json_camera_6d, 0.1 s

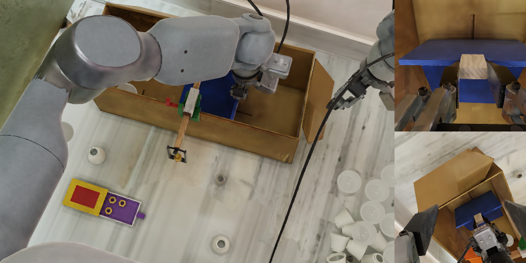R 291 -75 948, -19 26 95, -66 68 -32, 75. L 107 -97 1164, 2 25 97, -28 93 -23, 27. Camera 1211, 0 -30 -95
{"right": {"position": [0.291, -0.075, 0.948], "rotation": [0.728, 0.685, -0.039, -0.659, 0.683, -0.316], "gripper": 0.075}, "left": {"position": [0.107, -0.097, 1.164], "rotation": [0.959, 0.269, -0.089, -0.283, 0.931, -0.230], "gripper": 0.027}}

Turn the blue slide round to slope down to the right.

{"right": {"position": [0.291, -0.075, 0.948], "rotation": [0.727, 0.685, -0.039, -0.660, 0.682, -0.316], "gripper": 0.076}, "left": {"position": [0.107, -0.105, 1.142], "rotation": [0.958, 0.254, -0.133, -0.279, 0.932, -0.232], "gripper": 0.012}}
